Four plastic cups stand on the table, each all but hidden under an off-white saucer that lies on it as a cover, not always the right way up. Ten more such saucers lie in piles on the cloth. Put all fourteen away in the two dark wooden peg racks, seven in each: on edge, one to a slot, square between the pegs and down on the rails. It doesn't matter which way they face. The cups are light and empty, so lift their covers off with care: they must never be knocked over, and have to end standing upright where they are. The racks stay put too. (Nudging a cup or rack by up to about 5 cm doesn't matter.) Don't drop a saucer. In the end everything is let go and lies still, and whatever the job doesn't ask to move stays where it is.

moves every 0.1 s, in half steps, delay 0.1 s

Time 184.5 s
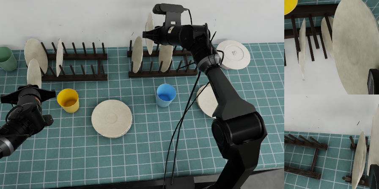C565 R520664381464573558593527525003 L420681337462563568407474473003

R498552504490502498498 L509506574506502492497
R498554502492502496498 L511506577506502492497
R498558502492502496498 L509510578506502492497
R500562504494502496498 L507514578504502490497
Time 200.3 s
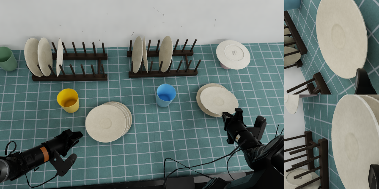C565 R593709328493558581503581442003 L459712304559562552451579462028

R500494504 L504502490500506496500
L508500494
L508500494
L508502494
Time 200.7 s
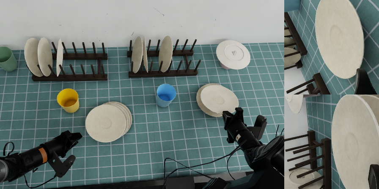C565 R593708328493557582503582443003 L459712303560561551451579463028

L508502494
L506502494
L504500496
hold
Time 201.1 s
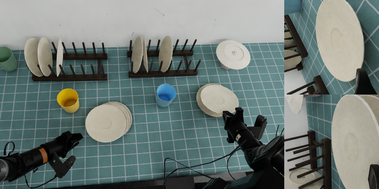C565 R594708328493557582503582443003 L460713303562561550452580463028

hold
hold
hold
R492494506502498492498
R483490513505496486498
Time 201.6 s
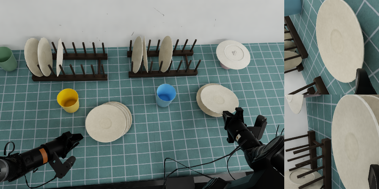C565 R594708328493557582503582443003 L460713303562561550452580463028

R469482521507494474498
R461480522509492466498
R457476520510492460498
R459474520510494456498
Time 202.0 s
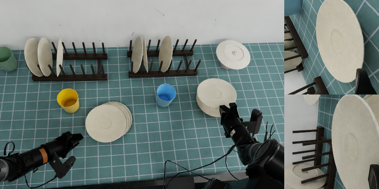C565 R588703333497551586521584450003 L460713303562561550452580463028

R457470518508494456498
R459468518508494454498
R457466516508492454498
R457466516508492454498
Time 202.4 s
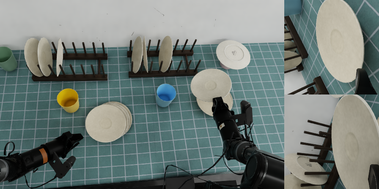C565 R581697338504545589542581458003 L460713303562561550452580463028

R455464516506492454498
R453460520506492454498
R451454526506490454498
R447450530506490454498
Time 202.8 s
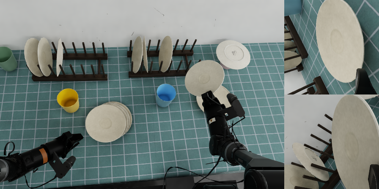C565 R572689342509538592566567466003 L460713303562561550452580463028

R441450529506492454498 L504506502502502496500
R437450527504492454498 L508512504502504494500
R437450525504494454498 L512516511504506492500
R437448525502494454498 L511514517506504490500
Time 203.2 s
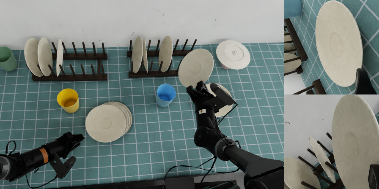C565 R562681347512532594582550473003 L462715302565559548453581464028

R457464518501496468498 L507508516506502492500
R453472520498498466498 L507504522510502494500
R443474524496498464498 L509506526510500494500
R449480520495496468498 L507504524508500496500
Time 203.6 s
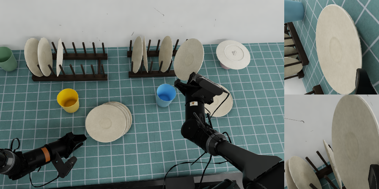C565 R555674350515528595590537475003 L463717303568556548456583465028

R445482522494496466498 L509502528508500498500
R439484525492498462498 L513502527508500498500
R447488524494498466498 L513500523508500498500
R449490520493498470498 L513498521506500500500
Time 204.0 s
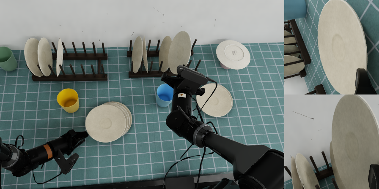C565 R545670355519527594596517476003 L464718307568553550458585467028

R453492518493498474498 L513496521
R455492516493498474498 L513496519
R457496514493496478498 L511500515
R468498511495496482498 L508502510
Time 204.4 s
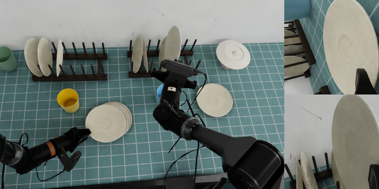C565 R539668358523527593597505475003 L467717309569552550459586469028

R472500509495496486498 L506502510
R474500507497496486498 L504502510
R474500507497496488498 L506502510
R474500507497496488498 L506500510
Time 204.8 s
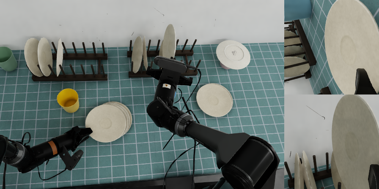C565 R536667359525527593597498474003 L468717310569552550459585468028

R472500507497496488498 L506500510
R472500507497496488498 L504500510
R478502505496496490498 L504498508
R484504503498496494498 L502498506
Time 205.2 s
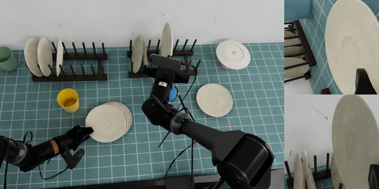C565 R534666360527527592596494474003 L469717310569552550459585468028

R486504501498496496498 L500498506
R486504501 L500498508
R486504501500494496498 L500498508
R486504501500494496498 L500498506
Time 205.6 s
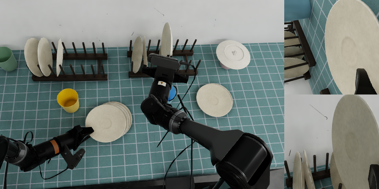C565 R534666360527528592596493474003 L469718311569553550458585468028

R488504501
R490502502
R494502502
hold
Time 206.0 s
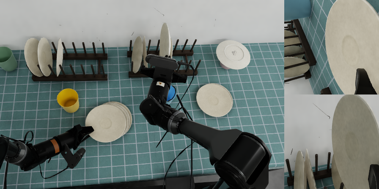C565 R533666360526527593597492475003 L469717311568553550458585468028

hold
hold
hold
hold
hold
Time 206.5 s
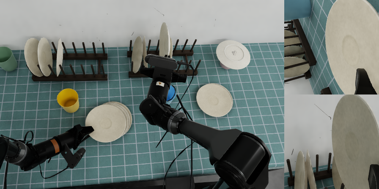C565 R532666360525527593597492476003 L469717311568553550458585468028

hold
hold
hold
R502516506496500500498 L500500500500500498472
R501530512492500500498 L500498500500500498472
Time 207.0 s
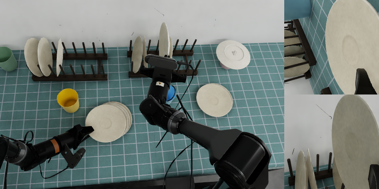C565 R532667360525527593597491476003 L469717311568553550458585468013

R499542522490498502498 L500498500500500498486
R501546530488498503498
R500542540488500505498 L500488500
R498538546490500506498 L500480498
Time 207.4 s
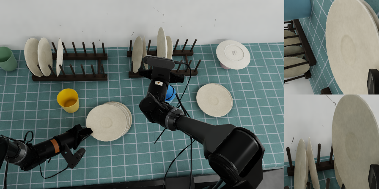C565 R532676364524534591597489479003 L469717311568553551458585468004

R496540548488502505498 L498466496
R496546546486502505498 L496458496
R496552542484502505498 L494454496
R498556538484502505498 L496452496
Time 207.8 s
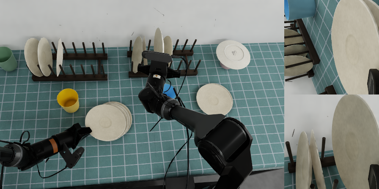C565 R531684371523542588597489480003 L468712310568554550458584467003

R501538526490502506498 L500462500
R501534522490502504498 L502474504
R501528520492502504498 L502484506
R501528520492502504498 L502486506506500498497
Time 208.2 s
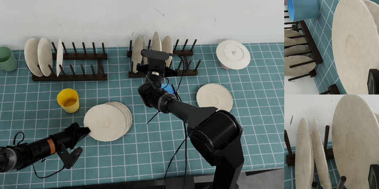C565 R530691374522547585597489481003 L468709309568554549457584467003

R501522514494502504498 L502486508506500498497
R503518512494502504498 L502486508506500498497
R504514510496502504498 L502490506
R504512510496502504498 L502492504
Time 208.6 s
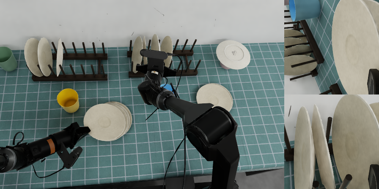C565 R530696376522551583598488481003 L468708310568554550457584468003

R502512508496502504498 L502494504
R502510508 L502494504
R502510508496502504498 L502496502
R502506508
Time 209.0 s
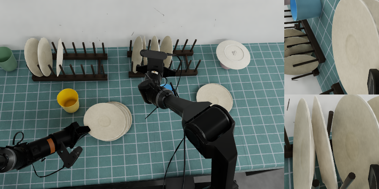C565 R530698377522553582598488482003 L468708310568553550457585468003

R502502506
hold
hold
hold
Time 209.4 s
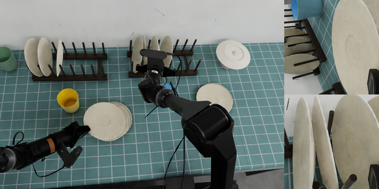C565 R530699378522553582598488482003 L468707310568553551458585469003

hold
hold
hold
hold
